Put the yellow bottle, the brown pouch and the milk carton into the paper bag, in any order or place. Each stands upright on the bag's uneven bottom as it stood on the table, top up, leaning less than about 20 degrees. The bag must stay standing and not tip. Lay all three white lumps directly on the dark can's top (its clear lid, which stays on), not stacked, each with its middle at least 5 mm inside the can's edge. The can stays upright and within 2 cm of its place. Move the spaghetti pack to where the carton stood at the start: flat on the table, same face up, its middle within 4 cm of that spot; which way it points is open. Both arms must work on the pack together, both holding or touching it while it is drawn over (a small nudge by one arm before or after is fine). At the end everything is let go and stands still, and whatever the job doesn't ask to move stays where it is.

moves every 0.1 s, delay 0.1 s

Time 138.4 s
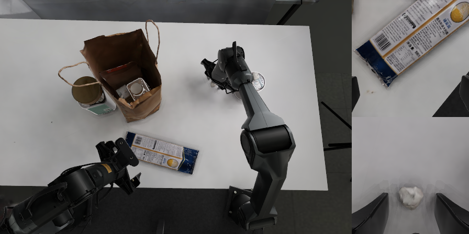C580 R548686319501600502570501429047 L472657243525596515560497420099

R501512500498500499500
R500510499
R500509498498499499500
R501510497
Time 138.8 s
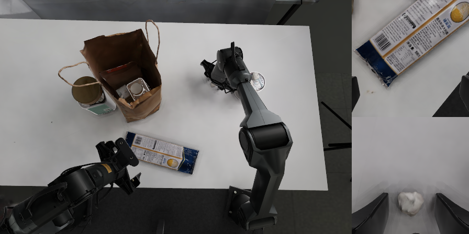C580 R548688319501600501570500429047 L472657243525596515560497420099

R501510497498500499495
R500511496498499499495
R500512496497499499490
R501512495497500499490
R501511495497499499490
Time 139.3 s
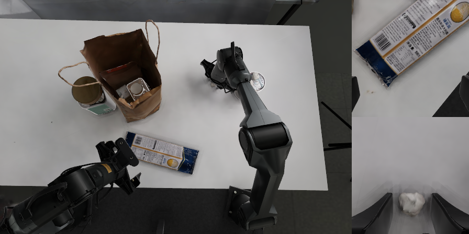C580 R548688319501600502570500429034 L472657243525596515560497420099

R501511495497499499490
R501510495497499499490
R501509496498500499490
R501509496498500499490
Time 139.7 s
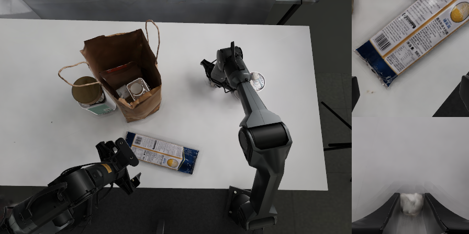C580 R548688319501600502570500429020 L472657243525596515560497420099

R500508496498499500490
R500507497498499500495
R501507497498499499495
R501496497501500500495
